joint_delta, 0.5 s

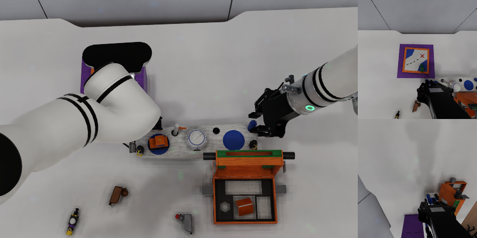R joints 66 104 -113 -23 83 68 99, 423 -86 80, 1 42 -91, -100 4 1, 24. L joints -84 -90 0 -55 -103 43 128, 428 132 78, 17 0 -98, -3 -100 0, 13. Camera 162 78 931, 31 -2 -95, -8 -100 0

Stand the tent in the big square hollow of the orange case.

R507507501516499496490476 L500500500500500500500487
